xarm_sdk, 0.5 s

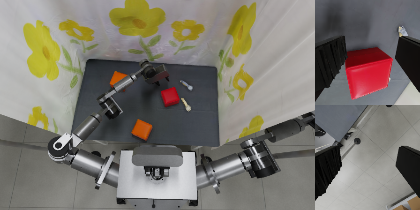R 287 -515 387, -1 1 -100, 67 -74 -1, 72. L 512 -19 116, 9 -35 -93, 31 -88 36, 60. Camera -27 -3 1301, 30 1 -95, 3 -100 0
right.set_servo_cartesian([287.3, -515.3, 387.4, -179.3, -0.3, 42.3])
right.set_gripper_position(848)
left.set_servo_cartesian([512.4, -19.3, 115.5, 158.8, 1.6, 18.6])
left.set_gripper_position(710)

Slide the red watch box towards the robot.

left.set_servo_cartesian([514.0, -25.8, 113.3, 158.5, 1.8, 19.2])
left.set_gripper_position(694)
